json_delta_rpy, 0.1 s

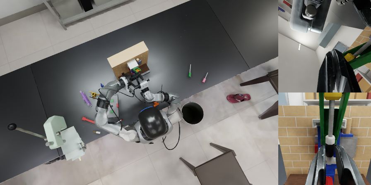R 339 -51 211, 98 5 19, 5 -100 1, 12. L 299 -50 291, 13 -95 -29, 77 28 -57, 0. Camera 17 69 1189, 20 -8 -98, -41 -91 -1

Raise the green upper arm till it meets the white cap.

{"right": {"position": {"x": 1.3, "y": -0.1, "z": -1.1}, "rotation": {"roll": 0.2, "pitch": -1.1, "yaw": 0.0}, "grip": 0.01}}
